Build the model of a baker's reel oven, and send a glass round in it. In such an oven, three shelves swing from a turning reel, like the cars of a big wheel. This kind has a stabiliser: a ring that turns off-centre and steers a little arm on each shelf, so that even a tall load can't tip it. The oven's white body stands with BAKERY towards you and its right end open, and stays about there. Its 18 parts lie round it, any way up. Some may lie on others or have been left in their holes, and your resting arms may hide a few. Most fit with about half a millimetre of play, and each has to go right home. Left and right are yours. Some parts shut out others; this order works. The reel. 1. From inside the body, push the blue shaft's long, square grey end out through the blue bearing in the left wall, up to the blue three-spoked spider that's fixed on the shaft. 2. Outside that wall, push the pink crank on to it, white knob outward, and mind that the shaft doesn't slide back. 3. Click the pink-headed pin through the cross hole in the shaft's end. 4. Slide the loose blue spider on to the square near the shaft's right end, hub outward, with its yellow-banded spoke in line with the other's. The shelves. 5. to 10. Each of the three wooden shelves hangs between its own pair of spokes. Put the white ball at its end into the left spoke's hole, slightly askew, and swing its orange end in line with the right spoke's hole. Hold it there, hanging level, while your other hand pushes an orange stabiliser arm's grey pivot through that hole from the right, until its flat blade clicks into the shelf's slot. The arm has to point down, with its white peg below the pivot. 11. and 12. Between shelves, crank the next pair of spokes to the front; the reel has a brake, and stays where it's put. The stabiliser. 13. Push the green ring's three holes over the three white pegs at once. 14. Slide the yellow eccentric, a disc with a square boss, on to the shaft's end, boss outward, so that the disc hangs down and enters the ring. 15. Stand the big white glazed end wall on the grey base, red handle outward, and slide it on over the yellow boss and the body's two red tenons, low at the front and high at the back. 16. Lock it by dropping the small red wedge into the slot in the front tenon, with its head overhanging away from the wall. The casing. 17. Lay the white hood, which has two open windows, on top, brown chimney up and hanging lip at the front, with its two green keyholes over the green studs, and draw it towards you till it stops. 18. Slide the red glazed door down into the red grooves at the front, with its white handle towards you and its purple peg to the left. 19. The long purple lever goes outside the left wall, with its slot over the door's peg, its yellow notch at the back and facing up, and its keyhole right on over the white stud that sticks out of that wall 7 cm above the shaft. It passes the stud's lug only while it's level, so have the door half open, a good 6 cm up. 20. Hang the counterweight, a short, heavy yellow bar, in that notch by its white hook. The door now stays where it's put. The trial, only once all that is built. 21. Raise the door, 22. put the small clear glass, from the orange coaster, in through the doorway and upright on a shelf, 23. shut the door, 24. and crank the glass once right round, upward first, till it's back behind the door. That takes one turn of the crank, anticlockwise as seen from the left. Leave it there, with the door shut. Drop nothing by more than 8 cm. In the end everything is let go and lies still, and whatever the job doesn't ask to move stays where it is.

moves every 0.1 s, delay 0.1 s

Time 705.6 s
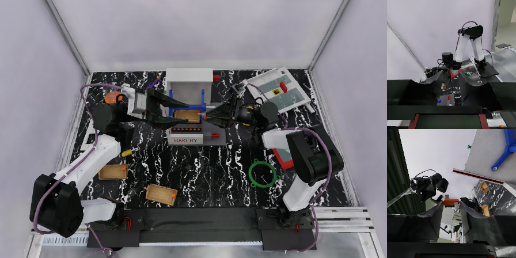C558 R509675373403485520488597519040 L493641352597479490496530405039

R518540523494499494490
R519541523494500495490
R514531515496499496490
R515532514495499496490
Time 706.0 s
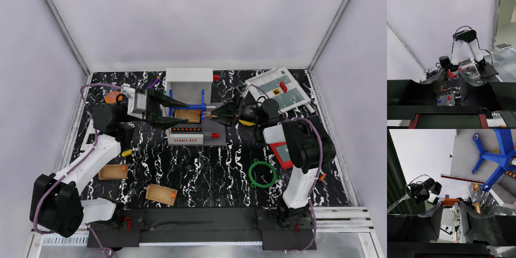C558 R514685382403491523494599513040 L493641352597479490496530405039

R517533513494499497490
R520537516493499497490
R518534513493500497490
R516530508494499498490
